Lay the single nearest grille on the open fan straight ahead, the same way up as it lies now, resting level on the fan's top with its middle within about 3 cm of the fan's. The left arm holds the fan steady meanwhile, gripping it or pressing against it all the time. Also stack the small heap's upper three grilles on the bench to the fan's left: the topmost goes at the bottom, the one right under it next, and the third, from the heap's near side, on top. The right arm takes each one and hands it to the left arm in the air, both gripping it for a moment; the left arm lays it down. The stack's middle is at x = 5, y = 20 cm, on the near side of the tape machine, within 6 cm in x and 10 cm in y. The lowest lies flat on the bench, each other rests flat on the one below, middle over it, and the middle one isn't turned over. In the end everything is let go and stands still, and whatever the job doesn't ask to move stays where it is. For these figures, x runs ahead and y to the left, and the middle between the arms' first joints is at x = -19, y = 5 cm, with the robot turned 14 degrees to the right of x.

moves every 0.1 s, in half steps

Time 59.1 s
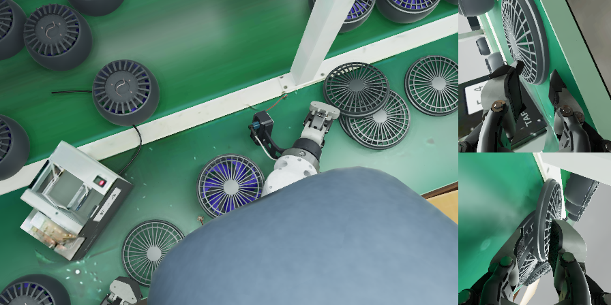C580 R547747319540551576507415553026e587702229 L450751233547547575476588460025e398647166

R502506495
R504504498
R504504498
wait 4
R508502507
R516504515
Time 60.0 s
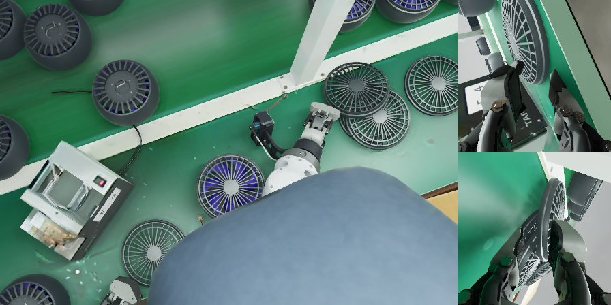C580 R548748319540552576508416553026e586702228 L450751233547547575476588460025e398647166

R520502520e489500481
R517502519e481500471
R515506509
R511506510
